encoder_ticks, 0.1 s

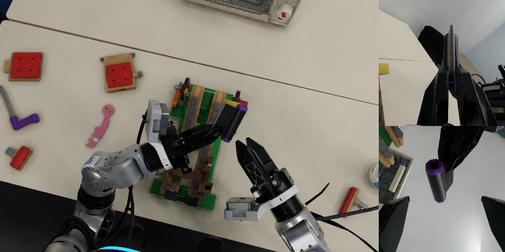R joints -39 -104 49 -40 -28 10 -30, 285 -103 227, 71 70 5, -35 29 89, 71. L joints -41 8 0 -27 -95 52 35, 301 -50 222, 58 -81 8, -59 -34 73, 7. Camera 143 -40 808, 25 6 -97, 23 -97 0
1608,866,2606,1589,1728,2164,1702,71,1576,2139,2050,1744,965,2635,2449,7

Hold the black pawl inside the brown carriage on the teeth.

1627,842,2619,1574,1691,2224,1691,58,1573,2120,2065,1747,968,2659,2453,0
